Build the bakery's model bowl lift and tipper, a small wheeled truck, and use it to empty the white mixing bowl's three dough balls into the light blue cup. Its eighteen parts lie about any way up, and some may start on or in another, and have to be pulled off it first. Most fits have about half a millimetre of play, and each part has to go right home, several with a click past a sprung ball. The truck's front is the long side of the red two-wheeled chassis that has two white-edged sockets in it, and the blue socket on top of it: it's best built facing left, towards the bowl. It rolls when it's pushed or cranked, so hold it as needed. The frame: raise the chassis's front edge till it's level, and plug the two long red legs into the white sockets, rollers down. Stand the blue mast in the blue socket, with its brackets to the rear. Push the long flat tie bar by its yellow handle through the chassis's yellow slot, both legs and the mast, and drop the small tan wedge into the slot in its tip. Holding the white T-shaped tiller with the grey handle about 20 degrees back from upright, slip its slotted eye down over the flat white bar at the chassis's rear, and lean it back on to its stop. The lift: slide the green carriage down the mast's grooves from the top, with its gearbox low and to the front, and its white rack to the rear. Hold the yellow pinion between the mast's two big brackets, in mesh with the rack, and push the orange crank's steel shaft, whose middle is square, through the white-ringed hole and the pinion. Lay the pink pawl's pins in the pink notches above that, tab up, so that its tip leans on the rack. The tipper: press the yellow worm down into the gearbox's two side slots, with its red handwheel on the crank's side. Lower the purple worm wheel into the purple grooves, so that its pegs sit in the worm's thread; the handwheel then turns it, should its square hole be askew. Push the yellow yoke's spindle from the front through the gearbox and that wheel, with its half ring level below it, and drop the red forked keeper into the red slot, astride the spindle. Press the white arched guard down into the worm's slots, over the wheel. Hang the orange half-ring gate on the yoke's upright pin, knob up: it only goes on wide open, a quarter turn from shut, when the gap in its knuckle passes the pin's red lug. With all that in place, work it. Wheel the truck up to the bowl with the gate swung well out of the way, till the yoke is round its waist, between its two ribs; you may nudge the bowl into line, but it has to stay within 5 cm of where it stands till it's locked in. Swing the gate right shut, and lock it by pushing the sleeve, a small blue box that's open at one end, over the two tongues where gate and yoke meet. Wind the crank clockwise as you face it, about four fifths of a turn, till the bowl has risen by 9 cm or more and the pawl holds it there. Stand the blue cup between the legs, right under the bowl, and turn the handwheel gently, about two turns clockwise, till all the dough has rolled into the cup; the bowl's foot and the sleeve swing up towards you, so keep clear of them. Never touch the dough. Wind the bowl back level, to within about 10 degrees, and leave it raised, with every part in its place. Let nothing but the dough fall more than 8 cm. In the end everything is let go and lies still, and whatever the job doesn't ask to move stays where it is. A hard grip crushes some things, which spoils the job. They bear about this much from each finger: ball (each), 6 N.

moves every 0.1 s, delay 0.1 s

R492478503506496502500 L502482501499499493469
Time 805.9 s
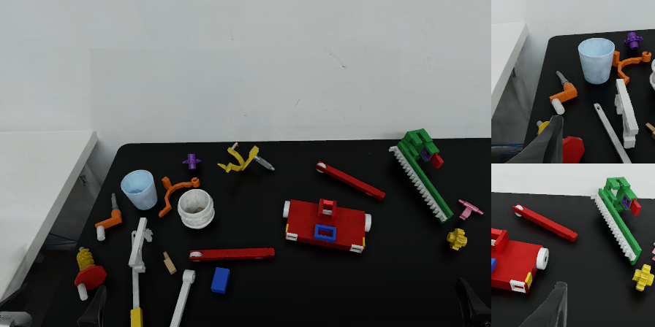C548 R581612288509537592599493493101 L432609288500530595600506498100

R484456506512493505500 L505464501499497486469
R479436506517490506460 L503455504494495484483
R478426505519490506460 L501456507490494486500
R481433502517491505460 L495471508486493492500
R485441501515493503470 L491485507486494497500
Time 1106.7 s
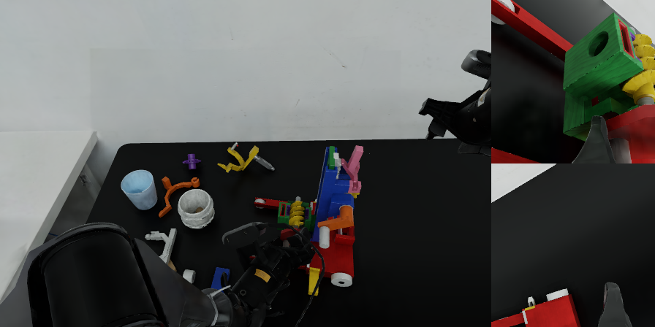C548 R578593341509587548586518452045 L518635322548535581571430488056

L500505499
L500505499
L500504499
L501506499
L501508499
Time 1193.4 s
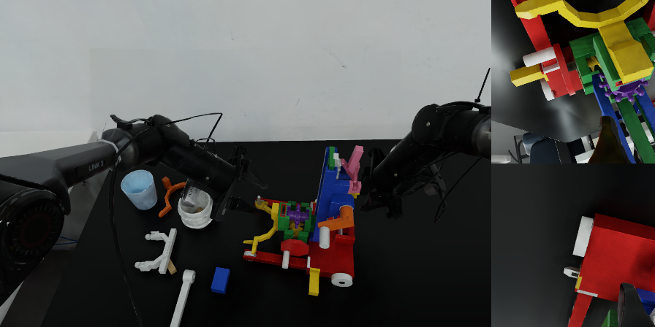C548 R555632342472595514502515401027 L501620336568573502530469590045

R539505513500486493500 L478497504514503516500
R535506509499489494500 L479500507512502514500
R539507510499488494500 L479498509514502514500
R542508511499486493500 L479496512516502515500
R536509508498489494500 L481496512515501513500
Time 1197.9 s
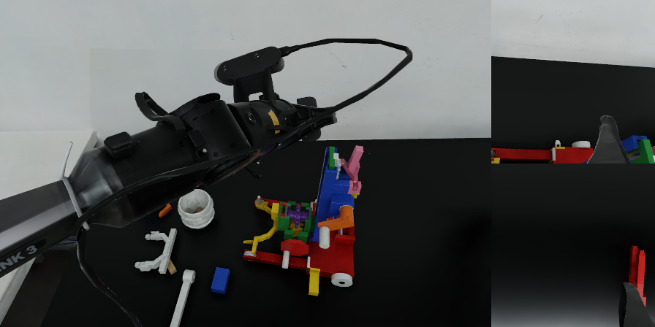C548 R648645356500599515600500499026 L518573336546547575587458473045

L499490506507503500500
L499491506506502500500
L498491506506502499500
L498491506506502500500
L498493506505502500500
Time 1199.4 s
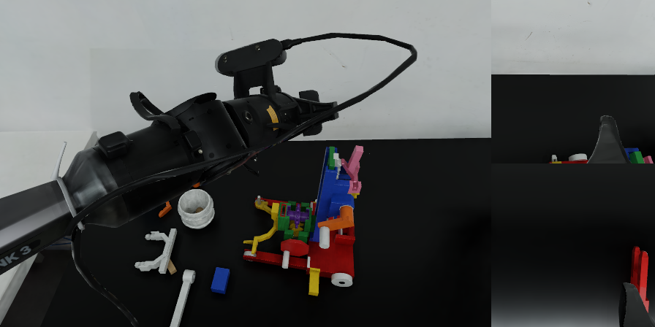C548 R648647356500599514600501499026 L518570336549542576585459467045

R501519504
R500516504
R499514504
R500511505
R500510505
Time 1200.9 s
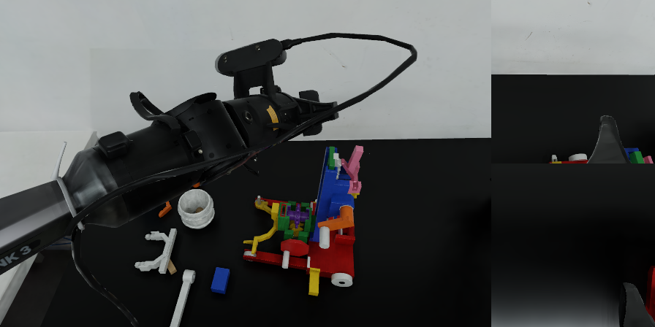C548 R648658357500599514600501498026 L518570336549542576585459467045

hold
hold
hold
hold
hold
R499501500499501500474
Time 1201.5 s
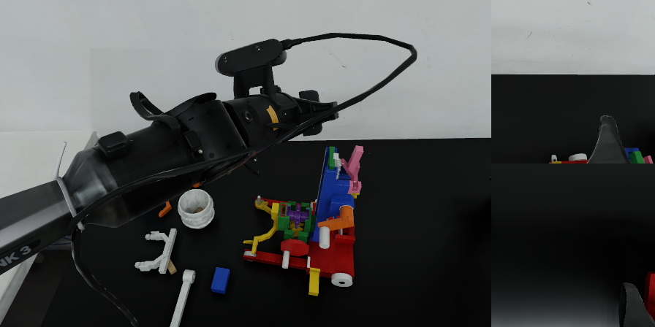C548 R649658358500599515600500498026 L518570336549542576585459468045

R499500500500501500474
R499500499500501500487
hold
hold
hold
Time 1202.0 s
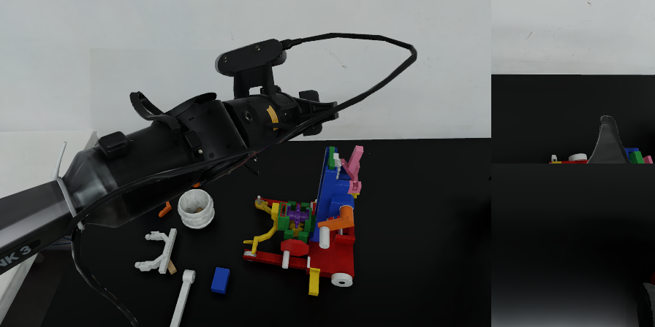C548 R648658358501599515600500499005 L518570336549542576585459468045

R500492499
R499483499
R499475499
R500468499
R501474500
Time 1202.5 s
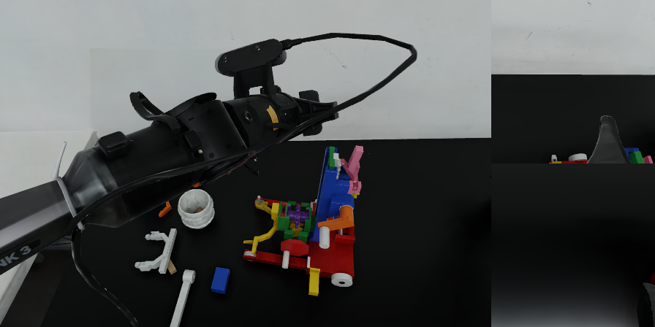C548 R648655358500599515600500498005 L518570336549542576585459468045

R502481502
R502488502
R502491501
R502492501
R502492501
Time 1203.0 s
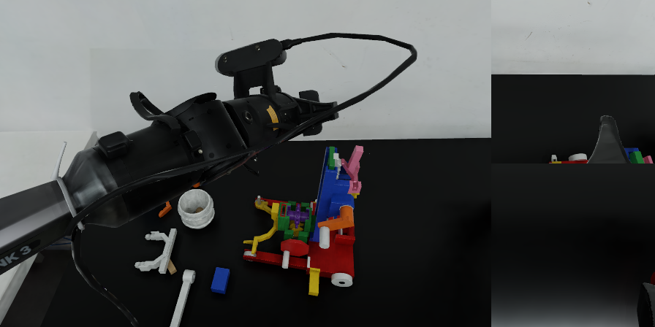C548 R648652358500599515600501498005 L518570336549542576585459468045

R501493501
R501495501
R501497500
hold
hold
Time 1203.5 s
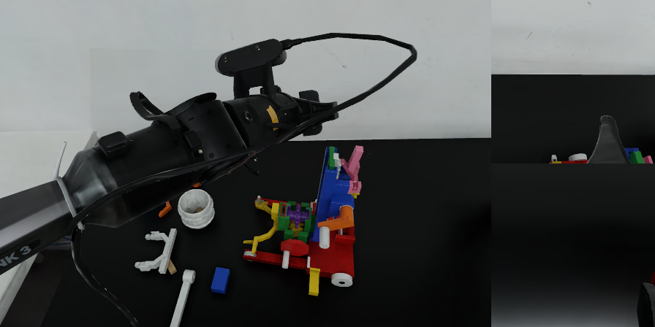C548 R648650358501599515600500498005 L518570336549542576585459468045

hold
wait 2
R483487509503499503496
R466474519507498506496
R451464526510498508496
R443461529512498511496
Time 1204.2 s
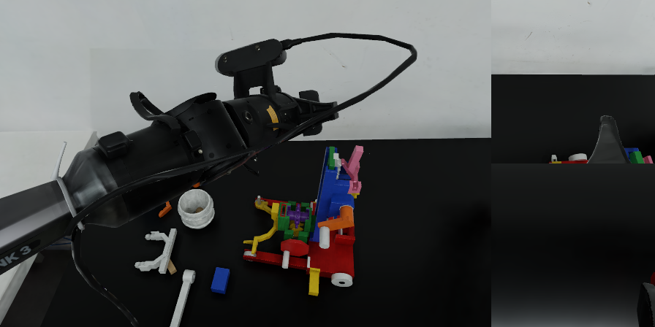C548 R643645361499598519600502499005 L518570336549542576585459468045

R440463526512498512496
R440464524511498512496
R447469520510499511496
R454474517509500510496
R459477514508500510496
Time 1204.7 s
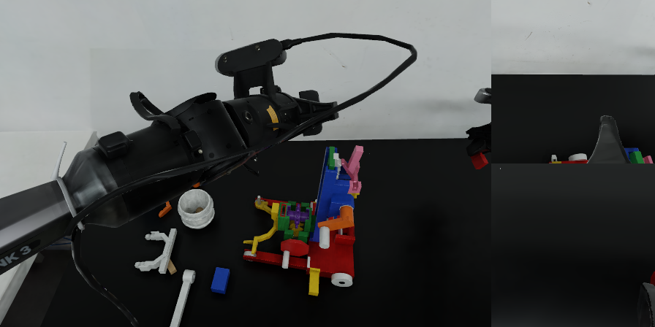C548 R620629370484594531599516504005 L518570336549542576585459468045

R472485510506501507496
R473485509506501507496
R469483509506500508496
R463480510507500509496
R470484509505500507496
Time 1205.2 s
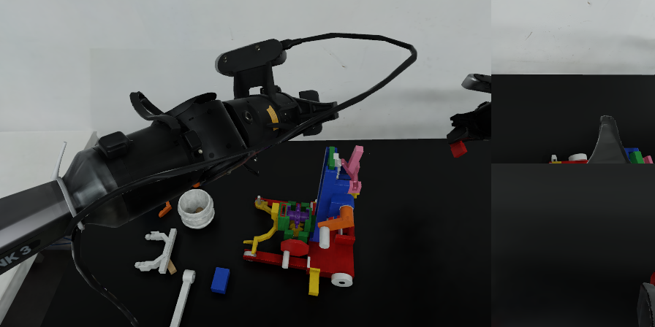C548 R607622373474589537597525507005 L518570336549542576585459468045

R469484508505500508496
R467483507505501509496
R462481507506501510496
R471485507505501508496
R470484506505500508496
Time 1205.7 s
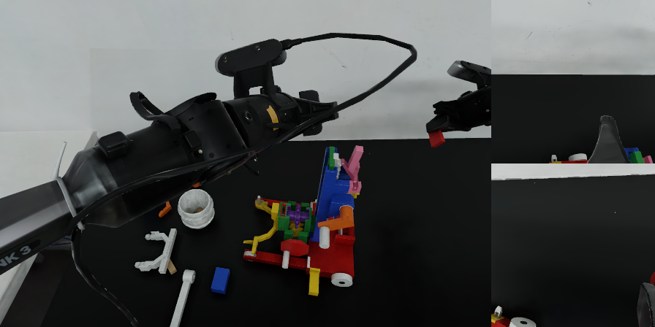C548 R594615374465584541593534509005 L518570336549542576585459468045

R467483504504500509496
R462481503504501511496
R471485504504501509496
R469484503504501509496
R467483502504501510496
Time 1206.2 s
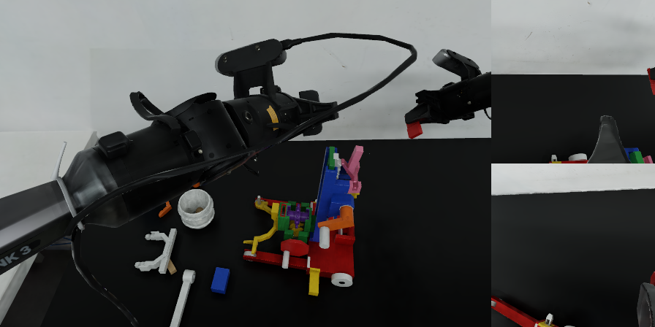C548 R581608375456578544589544512005 L518570336549542576585459468045

R462480500504501511496
R471485501503501509496
R470484500503501510496
R468483499502501511496
R463480497502502512496
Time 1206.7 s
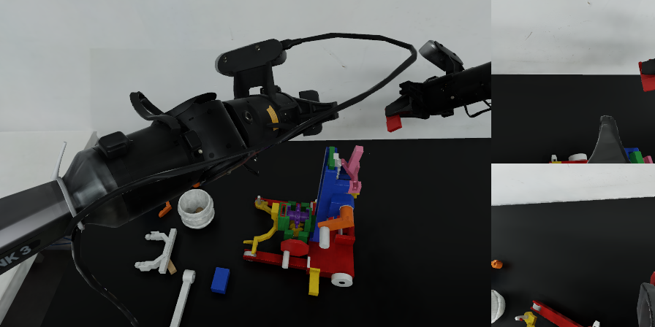C548 R568602374447571545583554514005 L518570336549542576585459468045

R471484499502501509496
R471484497502501510496
R469483496502502511496
R465480494501502513496
R472484497501502510496
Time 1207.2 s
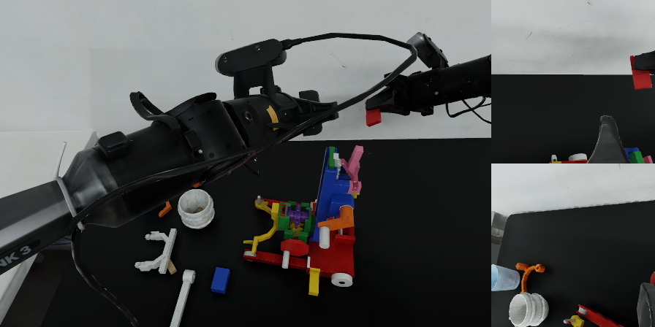C548 R555595371438563546576564515005 L518570336549542576585459468045

R472483495501501511496
R471482493500502512496
R466479490500502513496
R474483493500502510496
R474482492500502511496
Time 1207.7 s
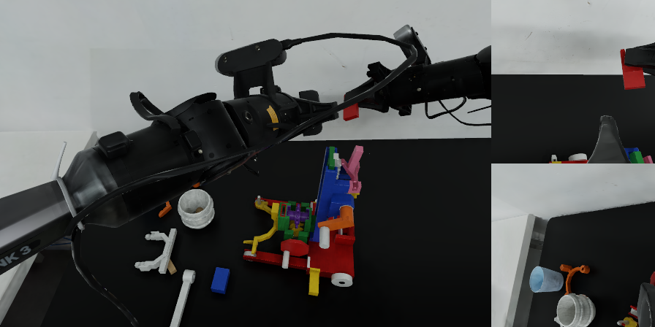C548 R542588367429554546566574515005 L518570336549542576585459468045

R473481490500502512496
R471480488499502513496
R476483491499502510496
R471477485498502513496
R464470478498502517496
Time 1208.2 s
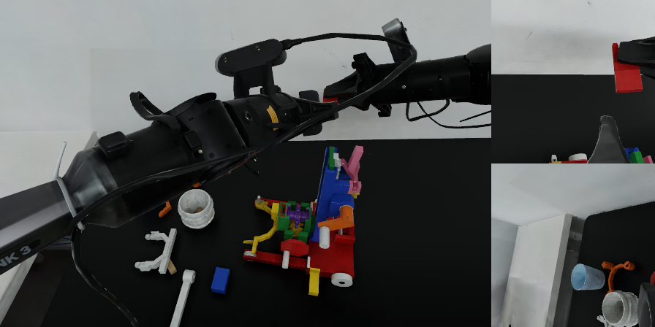C548 R531580361423544546555582514005 L518570336549542576585459468045

R472476483498502514496
R485485492499501509496
R497495501499502504496
R502501504499503502496
R502501504
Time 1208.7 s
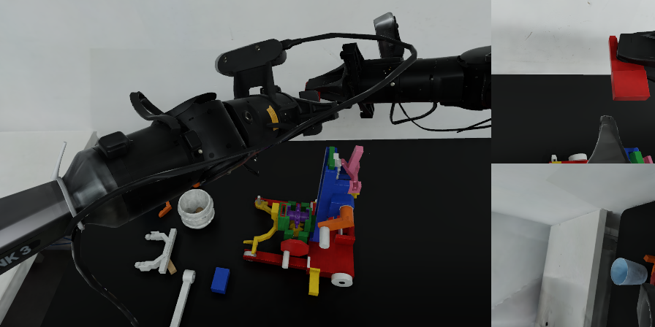C548 R522573355418535545545589513005 L518570336549542576585459468045

R502501504
R502500503
R501500502
hold
hold
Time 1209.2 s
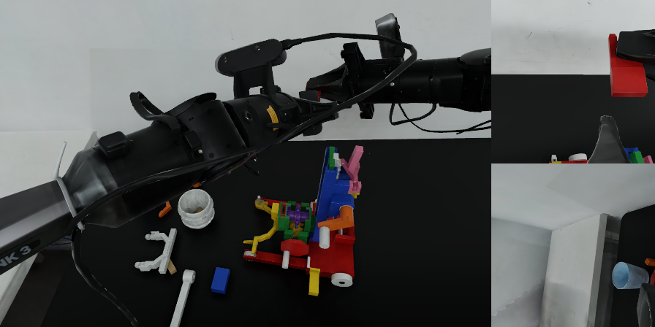C548 R522573356418534546544589511005 L518570336549542576585459468045

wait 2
L504505509
L508509515
L511511519
L512510517
L511508514
L510506512
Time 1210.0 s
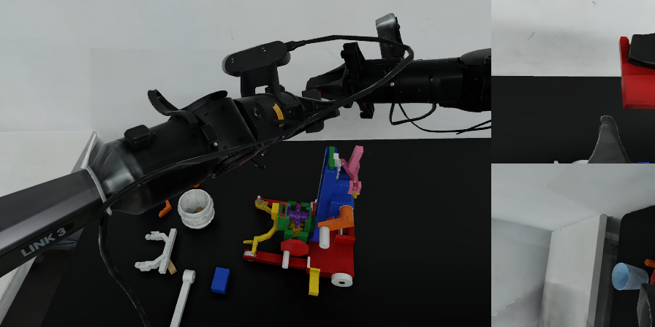C548 R523573357418534547544589512005 L520573341548543576586459469045

L510505511
L509505510
L509505510
L507504507
L507504507
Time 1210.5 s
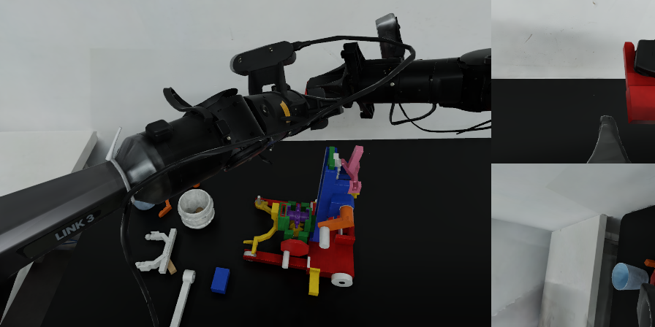C548 R523573357418534547544589512005 L522575344548543576586459469045

L507504508
L507503507
L506503505
L505502503
L504501502
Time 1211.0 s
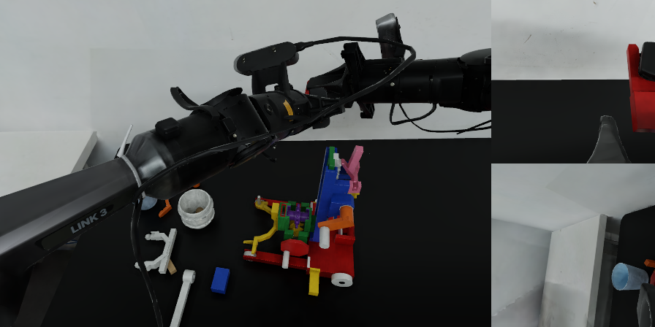C548 R523573357418534547544589512005 L523576346548543576586459469045

L504501502
L504501502
L504501502
L502501501
hold
hold
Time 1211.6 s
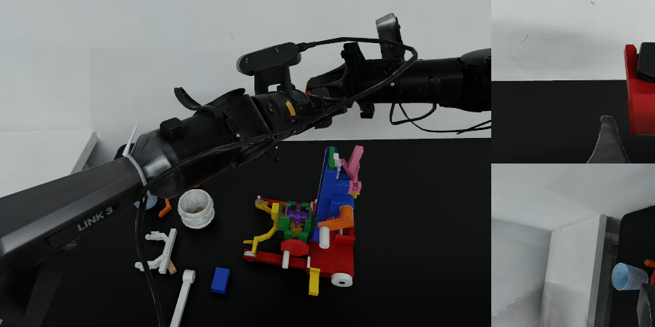C548 R523573357418534547544589512005 L524576346549542576585459468045

hold
L500501500500500501460
L500500500500500501460
L500500500500500501469
L500500500500500501475
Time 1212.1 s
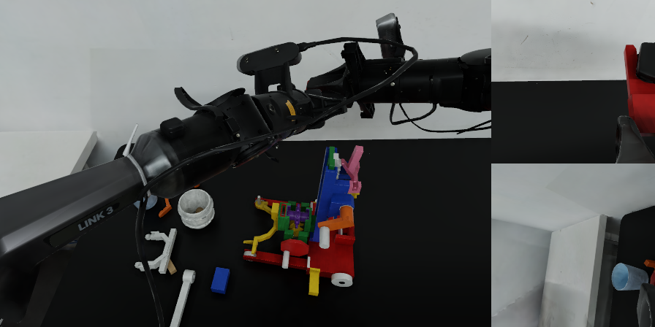C548 R523573357418534547544589512005 L524576347549542576585459468025

L500500500500500500475
L499500500500500500475
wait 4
R499500500500499500515
R499500500500499500515
R500500500500500500511
hold
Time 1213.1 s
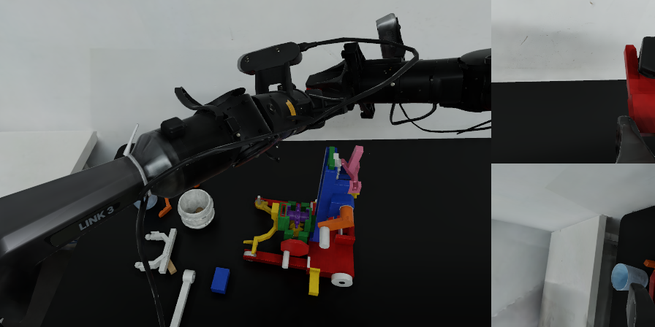C548 R523573357418534547544589512018 L524576347549542576586460467025

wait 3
R506497496
R511495493
R514494491
R511494491
R509494490
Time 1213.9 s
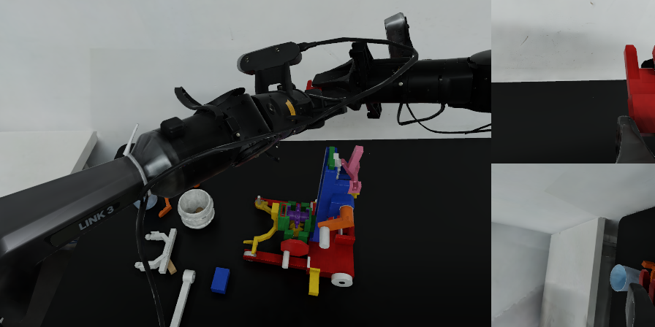C548 R526572356419534548544589511018 L524576347549542576586460467025

R508495490
R508496490
R508496491
R507496491
R507495490
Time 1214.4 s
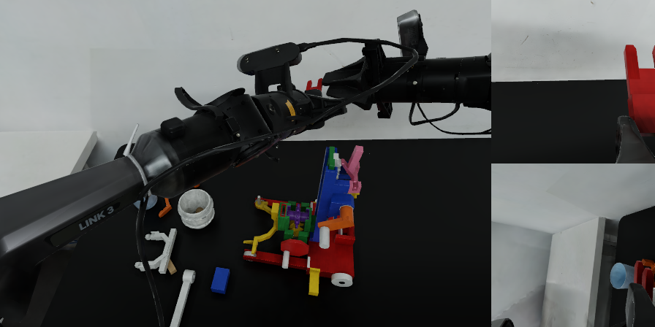C548 R529571354419533548543589511018 L524576347549543576586460467025

R506496491
R504497493
R501498494
R500499495
R500499495
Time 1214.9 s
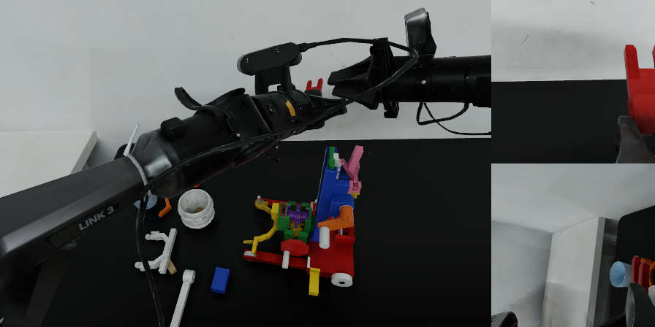C548 R531570353419534548543589511018 L524576347549543576586460467025

R500499495
R500499496
R501499497
hold
hold
hold
